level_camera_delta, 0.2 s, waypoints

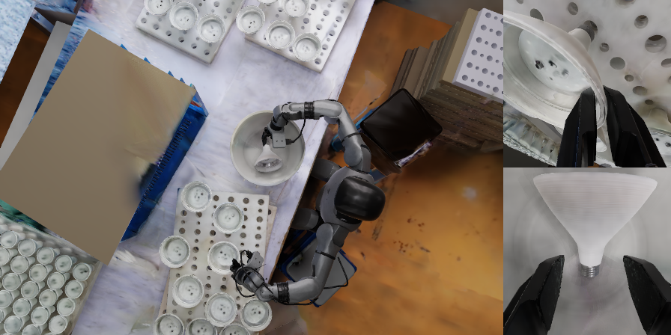R 70 1410 211, -17 83 -54, -97 -23 -5, 49. L -73 1315 -260, -43 90 9, 61 36 -71, 8. Camera 1504, 0 100 8, 100 0 0

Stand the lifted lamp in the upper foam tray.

R500500500500500500501 L501506498499500501492
